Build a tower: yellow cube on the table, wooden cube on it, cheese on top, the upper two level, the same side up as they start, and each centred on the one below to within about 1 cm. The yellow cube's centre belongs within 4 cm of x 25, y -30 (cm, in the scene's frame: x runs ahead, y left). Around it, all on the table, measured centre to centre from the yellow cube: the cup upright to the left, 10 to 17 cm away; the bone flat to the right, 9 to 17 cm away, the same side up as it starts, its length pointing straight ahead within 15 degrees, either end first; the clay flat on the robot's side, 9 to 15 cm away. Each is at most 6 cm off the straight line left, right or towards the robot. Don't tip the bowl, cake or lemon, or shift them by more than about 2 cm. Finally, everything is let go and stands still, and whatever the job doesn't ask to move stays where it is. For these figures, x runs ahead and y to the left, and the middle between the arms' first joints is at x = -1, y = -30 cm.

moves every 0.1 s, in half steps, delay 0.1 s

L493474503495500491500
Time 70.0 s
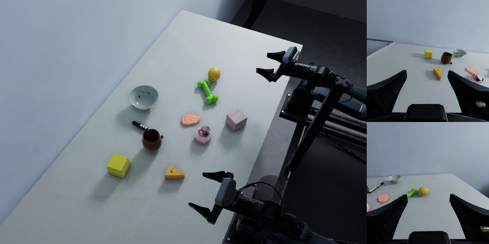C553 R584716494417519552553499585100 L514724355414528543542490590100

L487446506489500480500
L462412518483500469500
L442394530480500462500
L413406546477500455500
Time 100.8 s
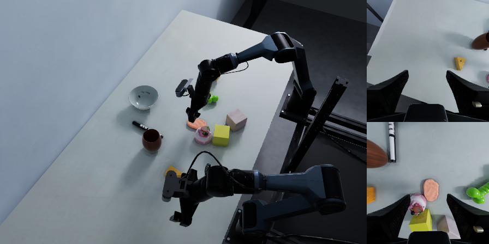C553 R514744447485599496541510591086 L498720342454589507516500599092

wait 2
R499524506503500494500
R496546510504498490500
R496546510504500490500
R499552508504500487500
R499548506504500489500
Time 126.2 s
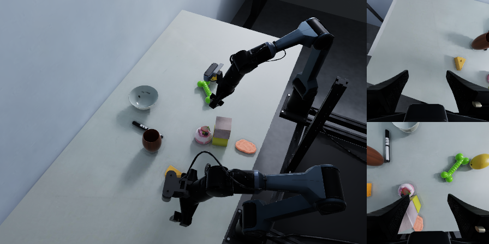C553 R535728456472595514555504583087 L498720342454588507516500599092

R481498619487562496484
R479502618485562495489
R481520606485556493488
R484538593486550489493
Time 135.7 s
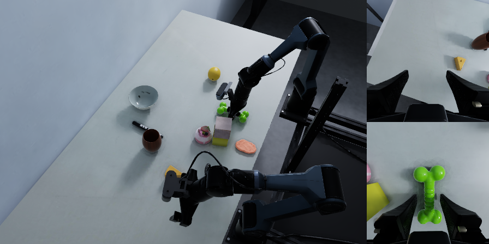C553 R555759459489599505546501589054 L498720342454588508517500599092

R502436513502500502500 L495544574499522496500
R497420526503500505500 L494560592497530491500
R491412561504500511500 L493572608496540489500
R486408593507502517500 L494574617496546489500
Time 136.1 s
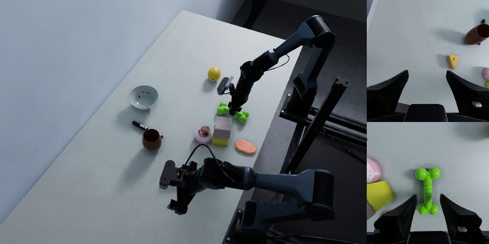C553 R555750461488599506545501589054 L497727354459590513530499595092

R481410619512500522500 L494572613494544489494
R477414628514500525500 L496564605495540493494
R476418634516498527500 L494550590497532495500
R476420636517498529500 L492538580500526498500
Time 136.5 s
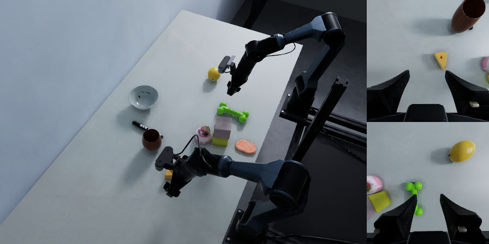C553 R553738479477597511547501588054 L496739371470594518551500586086

R475422630516498527500 L493526564500518498500
R473424619514498527500 L495520552502514500500
R475434597508498524500 L496510532502508500500
R478442581507498519500 L499504518
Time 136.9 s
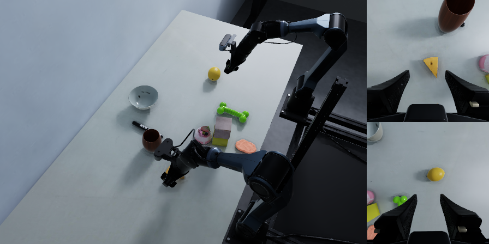C553 R550727500466592518546499589054 L495744380473594520560500580086

R483454564505498515500 L500498510
R485462552504500511500 L501498508
R488476532501500508500 L501498508
R491484517 L499498506
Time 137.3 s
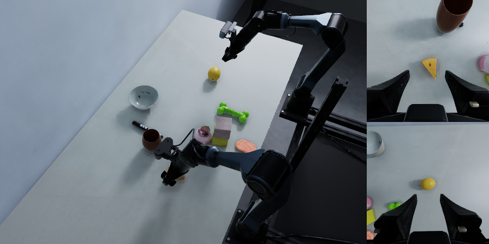C553 R548721510459589521545500589054 L495745381473594520560500580086

R493490505 L499498506
R493490503 L499498506
R495490503 L499496506
R495490503 L499496506
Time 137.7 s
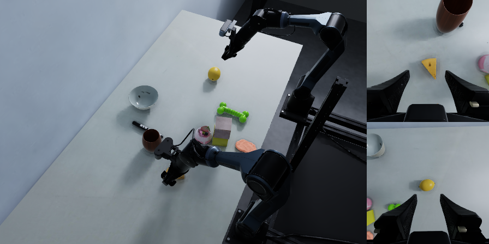C553 R547721511459589520545500590054 L495745381473594521560500580086

R495490503 L499498504
R495490505 L501498504
R495490505 L501498504
R495492503 L501498504
R496494501
R496494501
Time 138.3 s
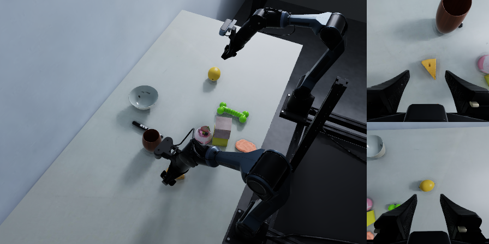C553 R547720511458588520545501589054 L495745381473594521561500579086

R496494501
R496494501
R496494501
R498496502
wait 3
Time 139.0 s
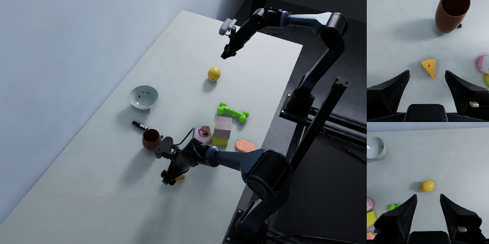C553 R547720511457588520545501589054 L495745382473594521561499579086

L493522507
L486542512
L486540512
L490542508
L493540505
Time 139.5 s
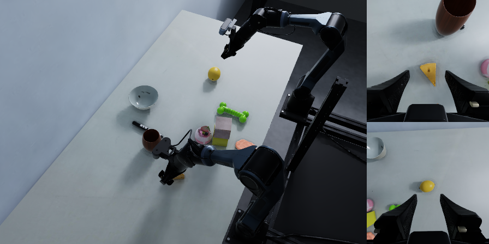C553 R547720511457588520545501589054 L493749384472594522560499580086

L495542503
L498538502
L500532498
L503528496
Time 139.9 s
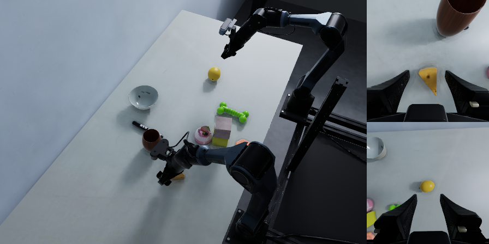C553 R547720511457588520545501589054 L491754386472593522561499580086

L505526497
L505528495
L505528495
L505526495
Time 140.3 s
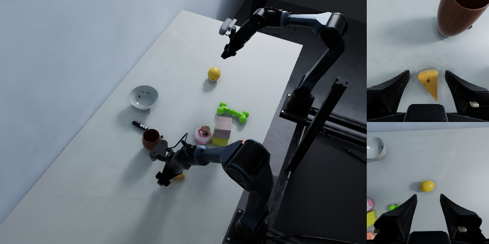C553 R547720511457588520545501589054 L490756386472593522561499580086

L507520493
L507514493
L508510491496500497494
L510510492496500497494
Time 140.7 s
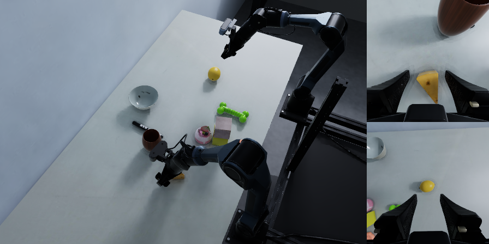C553 R547720511457588520545501589054 L489758387472593522561499580085

L510510492496500497488
L510510492496502497488
L508510491496502497488
L508510491496502497488
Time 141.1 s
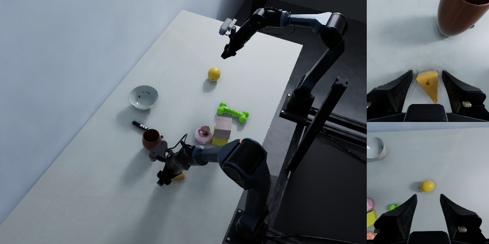C553 R547720511457588520545501589054 L490758387472593523560499580069

L508510489496502497488
L508510489496500497488
L508510491496500497488
L508510491498500498488
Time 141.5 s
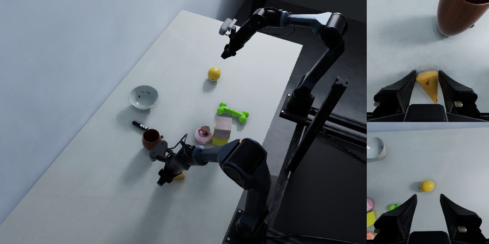C553 R547720511457588520545501589054 L490758387472593523561499579051

L508510491496500497488
L508510489496500497488
L508510489496500497488
L510510490496500497488
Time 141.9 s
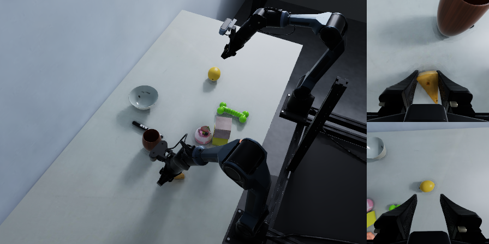C553 R547720511457588520545501589054 L489758387472593523561499580043

L510510490496502497494
L508510489496502497494
L508510489496502497494
L508510489496500497504
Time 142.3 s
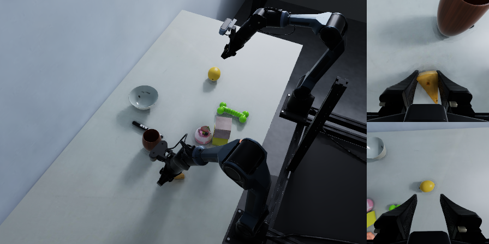C553 R547720511457588520545501589054 L489758387472593523561499580043

L508510489
L508510489
L508510489
L508510489
L508510489
L508510491
L510486492
L510464492496504497500
L515426495496510497500
L513392504498516500500
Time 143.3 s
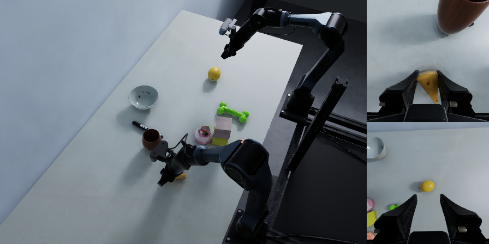C553 R547720511457588520545501589054 L491756386473594521561499579043

L527366521502522502500
L547358535502528502500
L578372552502534500500
L598390564500536500500
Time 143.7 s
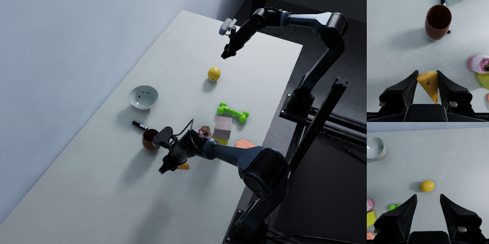C553 R547720511457588520545501589054 L495737389475594524570500572043

L615418573500536498500
L621438576500534500500
L622458578500534500500
L624468581502532500500
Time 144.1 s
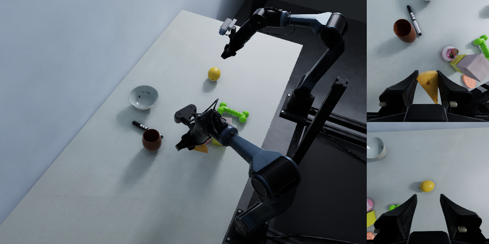C553 R547720511457588520545501589054 L514726401482594528584499555043

L615474575502528500500
L606480569502522500500
L584484555500516500500
L567486546500512500500
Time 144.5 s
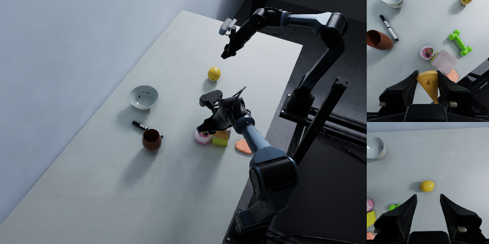C553 R547720511457588520545501589054 L533723413487594532591499541043

L549488535500508502500
L538488527
L522490516
L508490510
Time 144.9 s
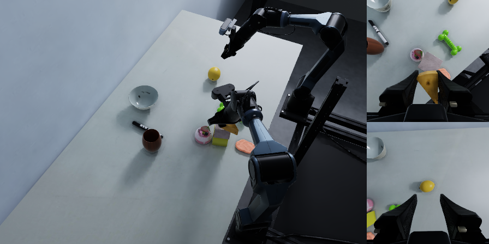C553 R547720511457588520545501589054 L541722419488594532593499536043

L501490504
L500490502
L500492502
L500492502
L502492502
L502490502
L500490502
L500492502
L500490502
L500490502
L500490502
L500492502
L500492502
L500492502
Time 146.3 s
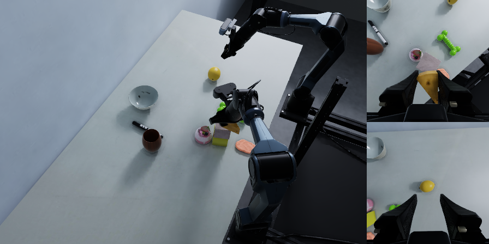C553 R547720511457588520545501589054 L542722419488594532593499537043

L500492502
L500494502
L500494502
L500494502
L500494502
L500494502
L500496502
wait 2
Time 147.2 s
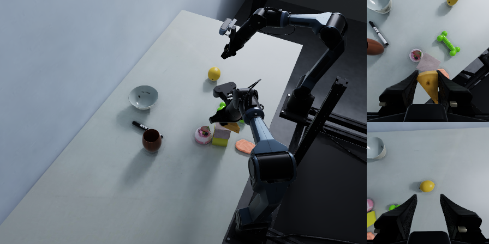C553 R547720511457588520545501589054 L542721420488594532593500536043

hold
L493502519
L488506536
L486506534
L487512530
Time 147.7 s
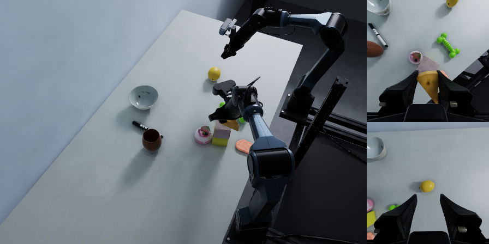C553 R547720511457588520545501589054 L542722423488594532593500536043

L485516528
L485518528
L487514526
L488508520
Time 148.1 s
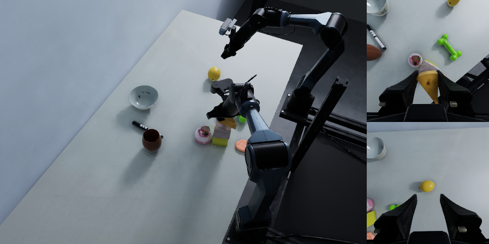C553 R547720511457588520545501589054 L540725426488595530593501536043

L491506515
L492510511
L492514509
L493518507
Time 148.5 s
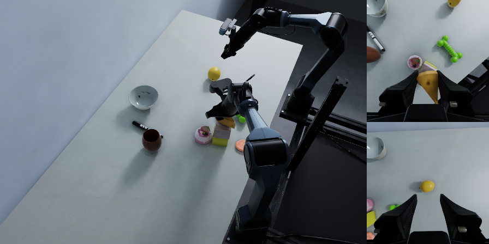C553 R547720511457588520545501589054 L539726428488594531593500536043

L493520503
L496516499
L496510499
L496506499
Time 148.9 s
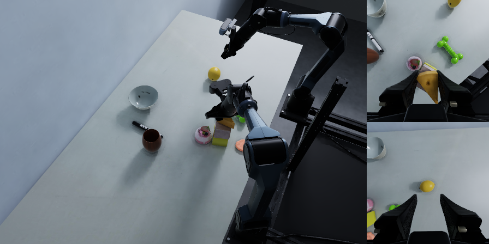C553 R547720511457588520545501589054 L539728429488594532593500536043

L496506499
L496506499
L496506499
L496506497
L496504497
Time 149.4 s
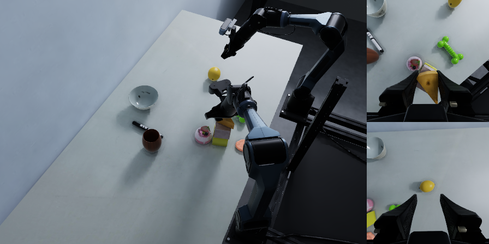C553 R547720511457588520545501589054 L539728429487594532593500536043

L498504498
L499504496
L501502496
L499502496
L499504496
L501504496
L501502496
L501502496
L501502496
L501504496
L501504496
L501502496
L501502496
L501502496
L501502496
L501504496
L501502496
L501502496500500498540
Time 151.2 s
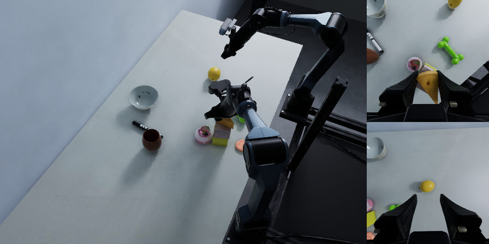C553 R547720511457588520545501589054 L539729430487594533593500536043

L501502496500500498540
L500500498500500500530
L500496502502500500510
L501494504
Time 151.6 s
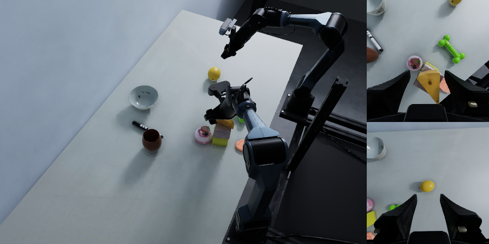C553 R547720511457588520545501589054 L539730428488594531593500536084

L501494504
L501494504
L501494504
L502472500
L503450494
L492432488
L481420482502496500500
